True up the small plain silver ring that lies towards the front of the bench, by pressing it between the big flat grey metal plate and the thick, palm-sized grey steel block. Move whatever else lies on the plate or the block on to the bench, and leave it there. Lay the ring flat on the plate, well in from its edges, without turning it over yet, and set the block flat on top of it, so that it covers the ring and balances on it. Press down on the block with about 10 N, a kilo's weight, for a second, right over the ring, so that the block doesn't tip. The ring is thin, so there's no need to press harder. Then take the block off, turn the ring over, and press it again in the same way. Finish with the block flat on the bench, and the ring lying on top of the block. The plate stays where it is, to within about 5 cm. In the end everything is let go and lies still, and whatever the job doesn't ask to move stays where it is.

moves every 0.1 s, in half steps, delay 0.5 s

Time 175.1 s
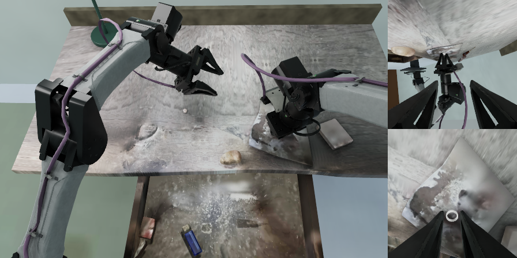C560 R551667342492598519592500539027 L511636360583554488529478593056

R506504495498500498495
R504504496498500498495
R504504496498500498507
R504504496
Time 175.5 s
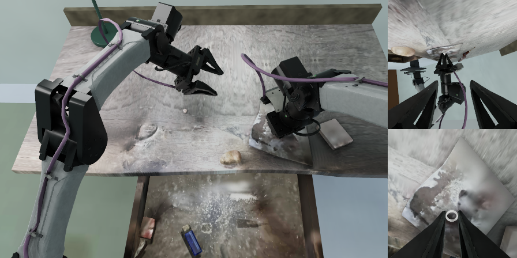C560 R551667342492598519592500539021 L511636360583554488529478593056

R504504496
R504504496
R502504496
R502504496
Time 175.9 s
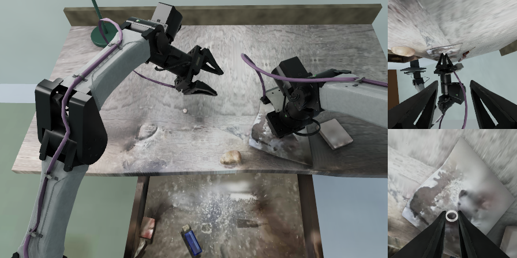C560 R550667342492598519592500539020 L511636360583554488529478593056

R502504496
R504504496
R504504496
R504504496
R504504496
R504504496
R502504496
R502466496502500500500
R502428496504500502500
R521398492506504501500
R537368493508510503500
R553376509515516507500
R570402520515522509500
R578434523513524507500
R580458517511524507500
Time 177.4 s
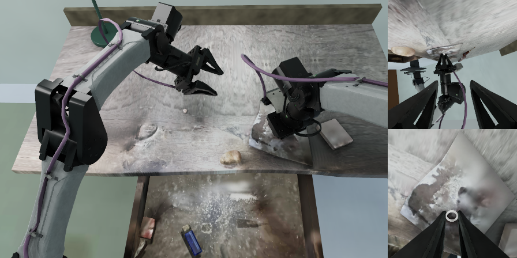C560 R552666339494599516592499539020 L511636360583554488529478593056

R577464511511524507500
R574460515515522507500
R572456523519522506500
R573458527519522506500
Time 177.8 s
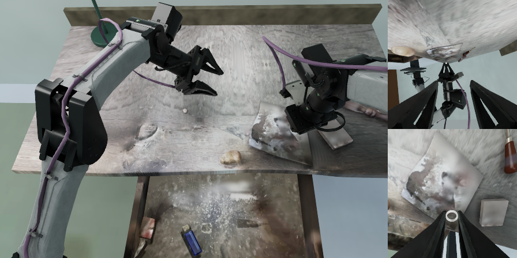C560 R562656338497599516595498531020 L511636360583554488529478593056

R555458531521518506500
R537474533521512506500
R521486534523508506500
R511490533523504506500
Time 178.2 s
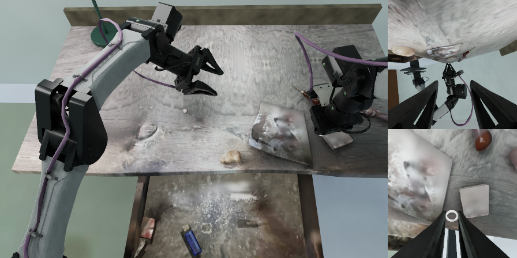C560 R576658336500599511598498519020 L511636360583554488529478593056

R504490538523502506500
R498488540523502506500
R494488541521500506500
R491490537519500506500
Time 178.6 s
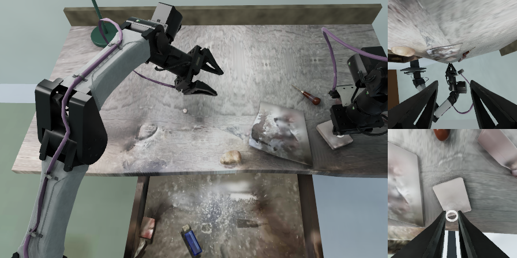C560 R589660335502599510600498506020 L511636360583554488529478593056

R491488537517500506500
R493492533516500504500
R493496533514500505500
R493498531514500505500
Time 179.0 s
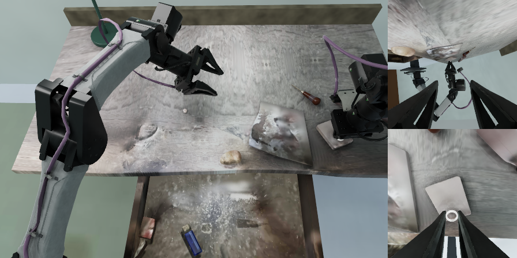C560 R590663335502599512600498505020 L511636360583554488529478593056

R493496531514500505500
R493496529513500505500
R493496529513500505500
R493496529513500505500
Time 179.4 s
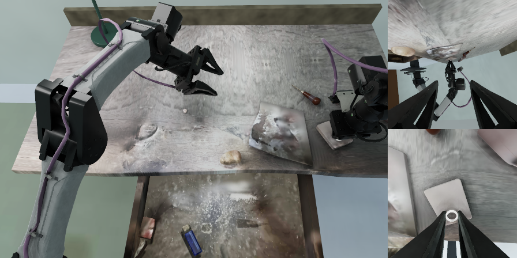C560 R590664335501599514600498505020 L511636360583554488529478593056

R493496529513500505500
R492496527513500505500
R492496527513500505500
R492496527513500505500
R492496527513500505500
R492496527513500505500
R492496527513500505500
R492496527513500505500
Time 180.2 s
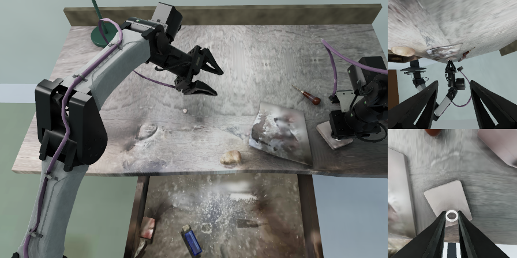C560 R590665336501599515600498505020 L511636360583554488529478593056

R492496527513500505500
R492496527513500505500
R492496527513500505522
R492496527513500505522
R490496525511498507513
R500500500500500500500
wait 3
R500468500502500500500
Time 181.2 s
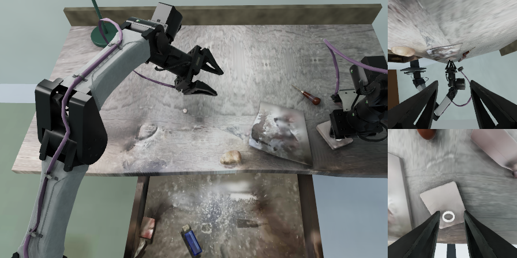C560 R591665337503599516600496504041 L511636360583554488529478593056

R500436500506500501500
R499406490
R500376482508500501500
R500358476512500501500
R499356464512500501500
R498390462510500501500
R499420468508500501500
R498444480506500501500
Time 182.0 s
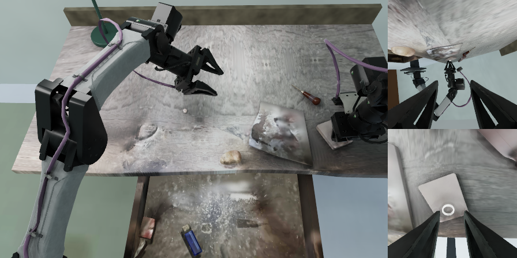C560 R592664334503599512600496504041 L511636360583554488529478593056

R497458484506500501500
R497460484508500501500
R497456486510500503500
R497452488512500503500
